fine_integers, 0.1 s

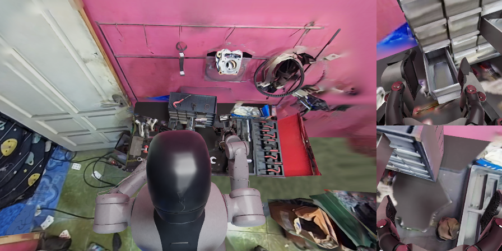R 462 -248 189, 81 11 -57, 14 -99 0, 121. L 506 59 110, 93 -36 -9, -37 -91 -19, 52. Camera -20 -27 1283, 41 -2 -91, -3 -100 0
46186,-24835,18937,-27227,-1895,-14228,12060,50557,5921,10980,21539,-6119,20283,5219

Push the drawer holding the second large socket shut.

46186,-24835,18937,-27227,-1895,-14228,12060,48022,6132,10671,21915,-6062,19421,2308
